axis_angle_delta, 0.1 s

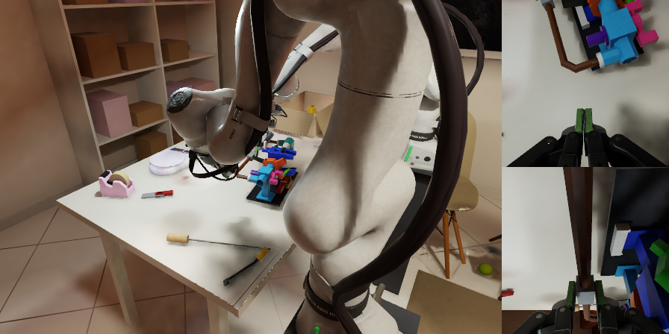R 500 18 108, -11 50 -86, -98 -20 1, 21. L 435 266 155, 9 -55 -83, -99 6 -14, 0. Camera -104 936 642, 49 -73 -48, -83 -55 -1

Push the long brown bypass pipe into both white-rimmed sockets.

right position: -0.9 -0.3 0.2; rotation: -0.78 -0.49 0.38 0.4; gripper: 0.0
